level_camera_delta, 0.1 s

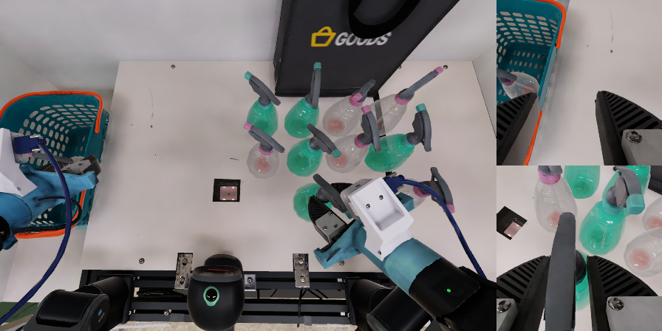R 139 413 58, -33 73 59, 85 -4 53, 31. L -337 411 119, -12 76 64, 98 1 17, 49. Camera 583, -1 96 28, 100 1 0

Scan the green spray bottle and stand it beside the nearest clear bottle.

R536506503499524501469 L466509515500474498501
